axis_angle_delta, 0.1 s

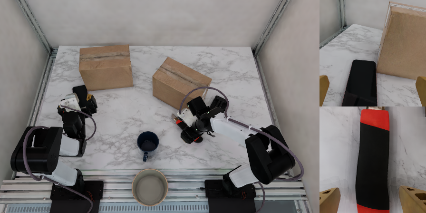R 240 -163 31, 19 18 -97, 71 -70 1, 63. L 356 332 120, 97 20 -16, 23 -96 14, 93. Camera -157 6 973, 49 -3 -87, -1 -100 3

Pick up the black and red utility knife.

right position: -0.2 0.6 -1.0; rotation: 0.24 0.18 0.95 2.1; gripper: 6.2
left position: 0.0 0.0 0.0
